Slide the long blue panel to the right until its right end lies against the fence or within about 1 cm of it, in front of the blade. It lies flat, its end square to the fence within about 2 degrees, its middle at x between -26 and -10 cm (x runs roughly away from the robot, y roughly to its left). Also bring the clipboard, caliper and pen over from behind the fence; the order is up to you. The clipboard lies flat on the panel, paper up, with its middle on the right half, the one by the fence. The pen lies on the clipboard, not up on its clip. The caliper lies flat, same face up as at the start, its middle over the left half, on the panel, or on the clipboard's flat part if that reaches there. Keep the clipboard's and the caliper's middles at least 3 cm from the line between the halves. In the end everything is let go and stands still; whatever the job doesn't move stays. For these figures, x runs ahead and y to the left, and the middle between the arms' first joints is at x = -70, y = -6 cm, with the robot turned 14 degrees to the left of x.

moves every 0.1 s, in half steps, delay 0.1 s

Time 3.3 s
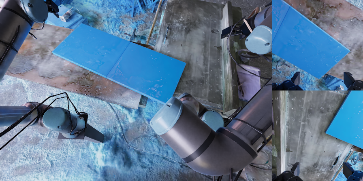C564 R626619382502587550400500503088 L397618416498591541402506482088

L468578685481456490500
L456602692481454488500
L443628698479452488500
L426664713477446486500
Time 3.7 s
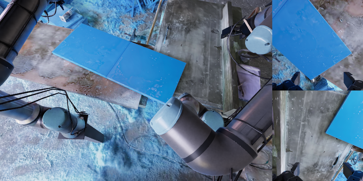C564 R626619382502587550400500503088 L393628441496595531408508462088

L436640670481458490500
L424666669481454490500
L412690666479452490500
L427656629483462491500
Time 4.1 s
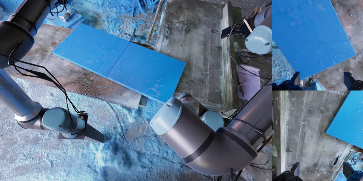C564 R626619382502587550400500503088 L385646463495598522418508444088

L413684630483458489500
L404706623481456490500
L422668593485466491500
L411688590485464493500
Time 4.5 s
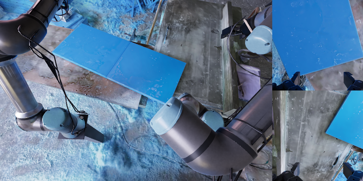C564 R626619382502587550400500503088 L375668480496599513429507430088

L408700580485462493500
L402714575483460493500
L403716562485462493500
L412700550485466493500
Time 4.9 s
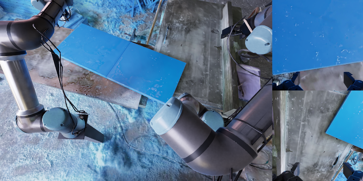C564 R626619382502587550400500503088 L363695491498600505443503418088

L425668535488472495500
L444624523492478495500
L463582513494486497500
L478548506498492498500
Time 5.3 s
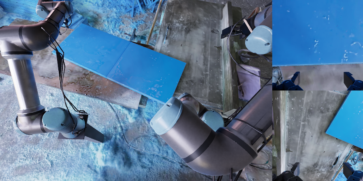C564 R626619382502587550400500503088 L355712495499600501452500412088

L488526503
L494512503
L498506502
L498504500
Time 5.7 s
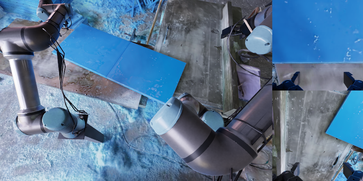C564 R626619382502587550400500503088 L353716495500600500454500411088

hold
R498502502500498500500
R491508511498490498500
R478516526496478494500
R462530543491462493500
R441542561489446489500
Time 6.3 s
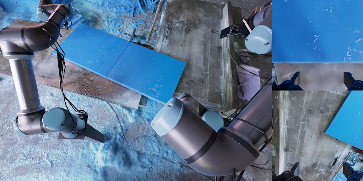C564 R625620383501587549400501499088 L353717495500600500454500411088

R418558577487430485500
R391572592486414481500
R362590600484400477500
R328606605484388473500
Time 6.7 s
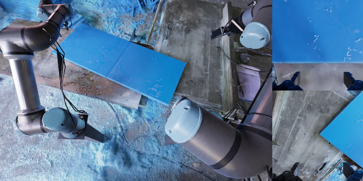C564 R616627391493590544404506472088 L353717495500600500454500411088

R294624602483378471500
R332600577488404477500
R305614567488398477500
R278628551490390475500
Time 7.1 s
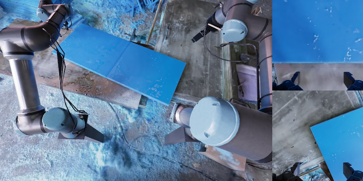C564 R595640403485593532428512432088 L353717495500600500454500411088

R318604536492412481500
R281624523492398479500
R253642501492388477500
R297616495494410480500
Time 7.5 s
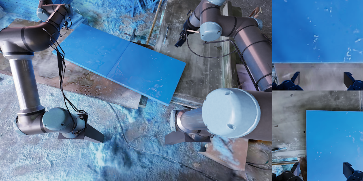C564 R567656408482596520467513406088 L353717495500600500454500411088

R267638472494398478500
R327602473497426484500
R297624447496412482500
R270644419496400480500
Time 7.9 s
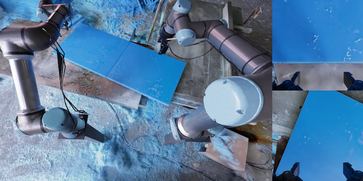C564 R545669406484598512502512401088 L353717495500600500454500411087

R311618428497418484500
R295636401496408482500
R293644377498404480500
R337616398499424484500
